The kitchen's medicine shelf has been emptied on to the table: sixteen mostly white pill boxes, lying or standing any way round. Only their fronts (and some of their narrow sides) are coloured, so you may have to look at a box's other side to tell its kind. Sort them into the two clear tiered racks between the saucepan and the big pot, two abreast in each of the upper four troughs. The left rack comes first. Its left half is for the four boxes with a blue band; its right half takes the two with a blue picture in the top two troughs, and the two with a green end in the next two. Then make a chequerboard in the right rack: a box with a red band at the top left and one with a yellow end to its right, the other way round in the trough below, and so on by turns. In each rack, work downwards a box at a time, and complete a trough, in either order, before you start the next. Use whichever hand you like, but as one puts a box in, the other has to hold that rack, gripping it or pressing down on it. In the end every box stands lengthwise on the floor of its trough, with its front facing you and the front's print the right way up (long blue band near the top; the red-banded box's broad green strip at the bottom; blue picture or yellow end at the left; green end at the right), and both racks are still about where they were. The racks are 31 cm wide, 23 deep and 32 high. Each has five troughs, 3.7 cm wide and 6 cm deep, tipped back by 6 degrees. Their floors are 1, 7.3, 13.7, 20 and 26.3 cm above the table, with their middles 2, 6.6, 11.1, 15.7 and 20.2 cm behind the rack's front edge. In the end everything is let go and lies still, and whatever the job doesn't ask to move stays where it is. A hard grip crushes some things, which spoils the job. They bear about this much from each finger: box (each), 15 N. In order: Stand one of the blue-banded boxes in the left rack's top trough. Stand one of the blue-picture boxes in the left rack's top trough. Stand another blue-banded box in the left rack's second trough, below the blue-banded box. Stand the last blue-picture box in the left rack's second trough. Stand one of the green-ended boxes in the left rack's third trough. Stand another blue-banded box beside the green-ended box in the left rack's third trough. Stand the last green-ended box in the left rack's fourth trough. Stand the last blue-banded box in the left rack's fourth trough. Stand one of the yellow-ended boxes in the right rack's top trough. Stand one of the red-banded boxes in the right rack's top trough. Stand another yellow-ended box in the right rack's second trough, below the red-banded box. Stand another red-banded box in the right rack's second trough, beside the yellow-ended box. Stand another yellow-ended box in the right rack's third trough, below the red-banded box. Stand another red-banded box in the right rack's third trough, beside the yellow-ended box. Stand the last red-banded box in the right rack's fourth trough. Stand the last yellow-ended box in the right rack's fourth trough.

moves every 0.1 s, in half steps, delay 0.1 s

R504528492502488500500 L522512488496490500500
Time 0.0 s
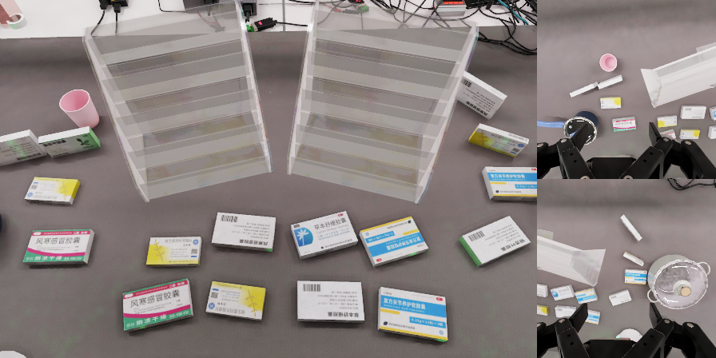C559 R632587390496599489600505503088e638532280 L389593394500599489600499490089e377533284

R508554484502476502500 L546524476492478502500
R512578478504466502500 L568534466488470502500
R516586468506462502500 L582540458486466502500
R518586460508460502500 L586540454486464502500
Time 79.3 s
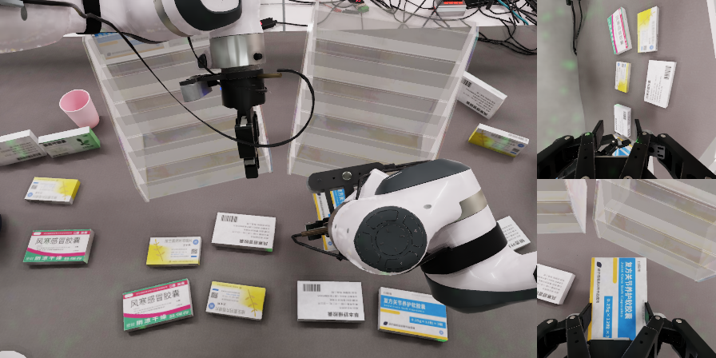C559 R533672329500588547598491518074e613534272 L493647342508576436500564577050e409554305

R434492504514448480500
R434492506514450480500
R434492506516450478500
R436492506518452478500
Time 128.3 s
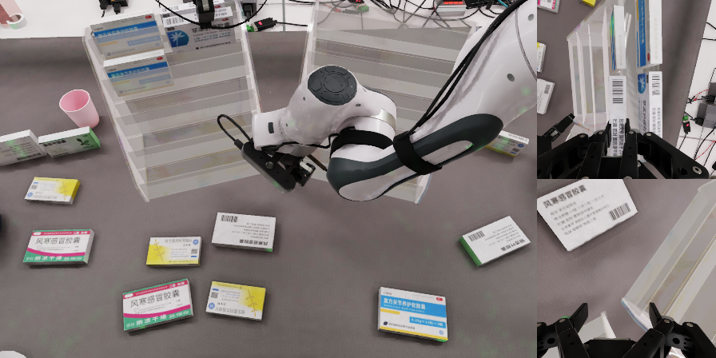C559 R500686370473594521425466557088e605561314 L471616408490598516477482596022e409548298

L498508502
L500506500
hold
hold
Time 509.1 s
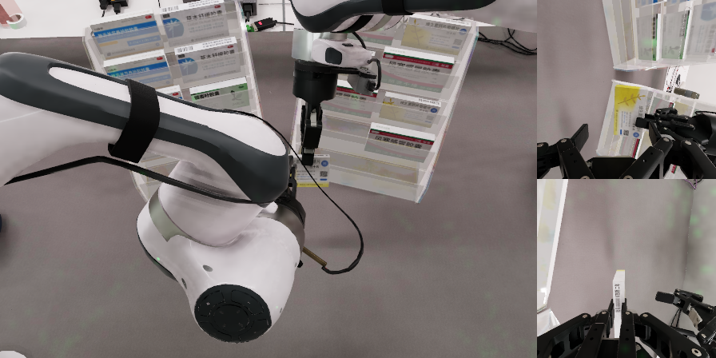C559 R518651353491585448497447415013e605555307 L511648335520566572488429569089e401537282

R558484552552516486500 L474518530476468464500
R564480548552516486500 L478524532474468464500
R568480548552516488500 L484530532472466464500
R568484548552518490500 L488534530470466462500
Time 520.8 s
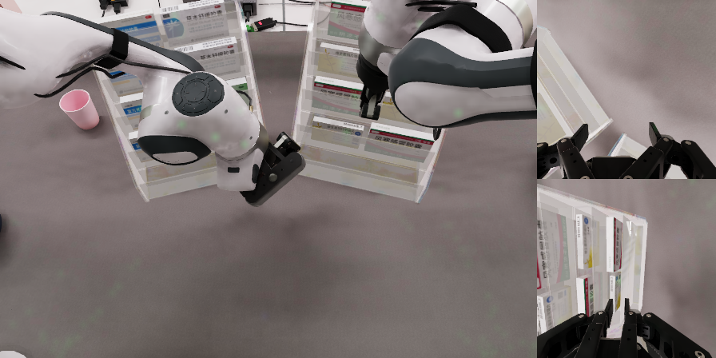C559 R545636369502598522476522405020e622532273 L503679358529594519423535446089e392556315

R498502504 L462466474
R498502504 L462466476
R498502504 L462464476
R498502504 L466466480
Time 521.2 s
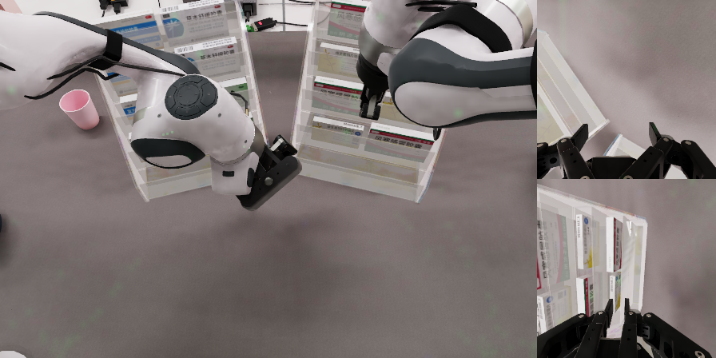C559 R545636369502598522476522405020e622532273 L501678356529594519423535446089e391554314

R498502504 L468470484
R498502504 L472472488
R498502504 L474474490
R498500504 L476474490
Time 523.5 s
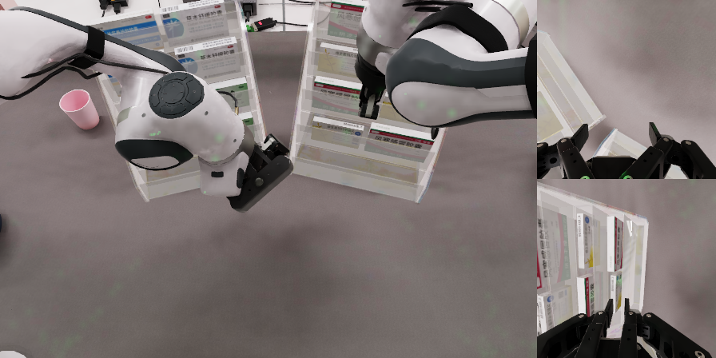C559 R544636370502597522476522405020e621532273 L498674354528594519424534445089e388549309

hold
hold
hold
hold
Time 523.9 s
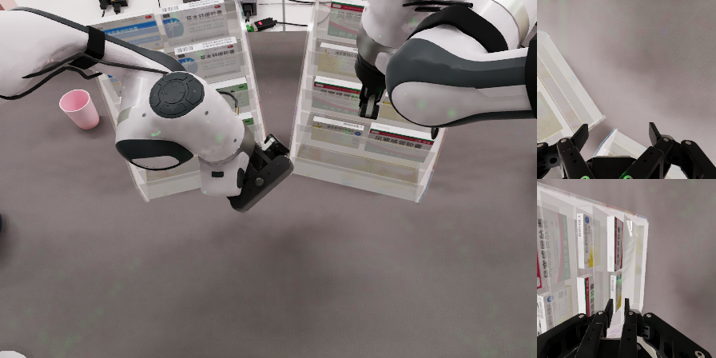C559 R544636370502597522476522405020e622532273 L498674354528594519424534445089e388549310

hold
hold
hold
hold
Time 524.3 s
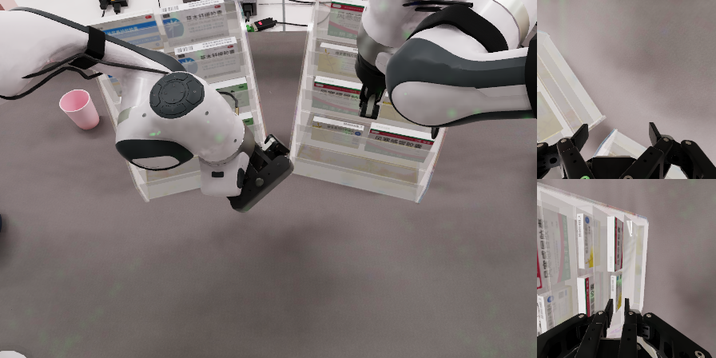C559 R544636370502597522476522405020e622532273 L498674353528594519424534445089e389549309

hold
L496498502
L496498502
L496498502
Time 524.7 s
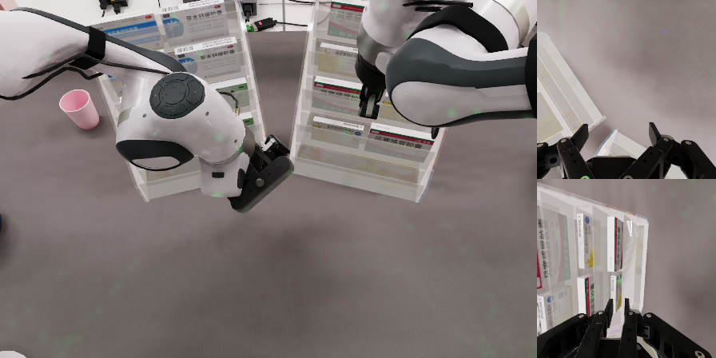C559 R544636370502597522476522405020e622532273 L498674353528594519424534445089e389549309

done
